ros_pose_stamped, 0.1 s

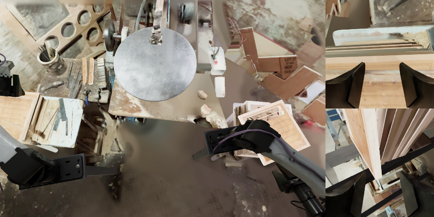R -139 -524 -197, 86 2 -50, -50 2 -86, 57. L 426 590 -229, 40 -13 -91, -30 -95 0, 59. Camera -65 -43 716, 29 -5 -96, -18 -98 0
right_pose: {position: {x: -0.1393, y: -0.5238, z: -0.1972}, orientation: {x: -0.612, y: 0.614, z: -0.343, w: 0.363}}
right_gripper: {position: 0.0569}
left_pose: {position: {x: 0.4265, y: 0.5905, z: -0.2287}, orientation: {x: 0.965, y: -0.150, z: 0.210, w: 0.034}}
left_gripper: {position: 0.0588}

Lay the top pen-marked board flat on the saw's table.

right_pose: {position: {x: -0.1393, y: -0.5238, z: -0.1972}, orientation: {x: -0.611, y: 0.614, z: -0.342, w: 0.364}}
right_gripper: {position: 0.0563}
left_pose: {position: {x: 0.3907, y: 0.6086, z: -0.2216}, orientation: {x: 0.974, y: -0.136, z: 0.178, w: 0.019}}
left_gripper: {position: 0.0598}
